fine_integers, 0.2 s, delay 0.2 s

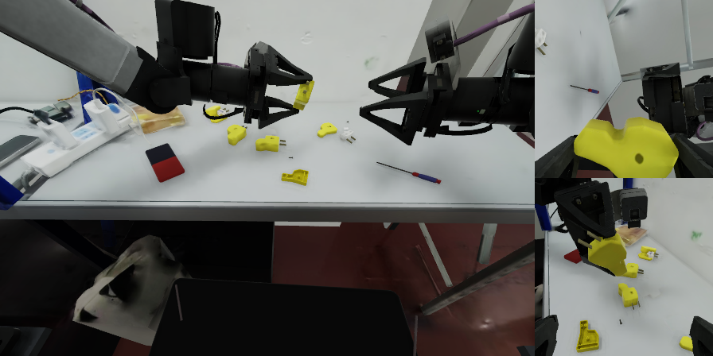R 331 -150 171, 39 91 -16, 92 -39 4, 85. L 360 -33 162, 13 -97 -19, -20 -21 96, 61. Camera -6 4 338, 69 3 -72, 3 -100 -2
33085,-15021,17136,-16297,-11142,-14250,8538,36012,-3340,16187,17641,-884,2639,6078

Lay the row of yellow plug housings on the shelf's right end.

33708,-12442,18949,-14094,-11878,-15181,8482,35955,-3862,17978,15916,-1212,2651,5030
